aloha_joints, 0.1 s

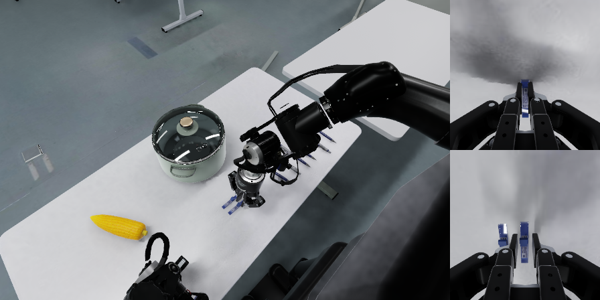R joints 84 10 -30 56 75 -36 -29, 346 -1 29, -1 14 -99, -100 -1 1, 20. L joints -69 40 26 -93 -142 5 -35, 311 297 15, 20 4 -98, -18 98 0, 10. Camera 166 219 725, 43 -36 -83, -64 -77 0
[-1.196, 0.692, 0.448, -1.619, -2.487, 0.079, -0.615, 0.11, 1.474, 0.173, -0.527, 0.973, 1.316, -0.631, -0.499, 0.23]

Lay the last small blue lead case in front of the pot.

[-1.196, 0.692, 0.448, -1.619, -2.486, 0.079, -0.615, 0.00, 1.510, 0.151, -0.516, 1.009, 1.325, -0.646, -0.503, 0.26]
